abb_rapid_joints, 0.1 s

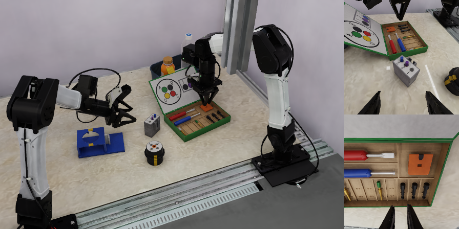R joints 26 106 83 -70 0 14, 295 -253 85, -5 -2 -100, 20 -98 0, 19. L joints -32 113 68 -3 53 41, 315 38 100, -9 -89 -45, -100 9 1, 60. Camera -643 245 909, 72 -27 -64, -36 -93 -1
T_ROB_R: MoveAbsJ [26.2,105.8,82.8,-69.6,-0.4,14.3], vmax, fine, tool0;
T_ROB_R: g_MoveTo 18.5;
T_ROB_L: MoveAbsJ [-32.2,113.1,68.2,-2.6,52.7,40.7], vmax, fine, tool0;
T_ROB_L: g_MoveTo 59.6;

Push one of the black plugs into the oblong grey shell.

T_ROB_R: MoveAbsJ [25.3,106.6,82.3,-70.6,-1.1,13.5], vmax, fine, tool0;
T_ROB_R: g_MoveTo 19.0;
T_ROB_L: g_MoveTo 59.7;
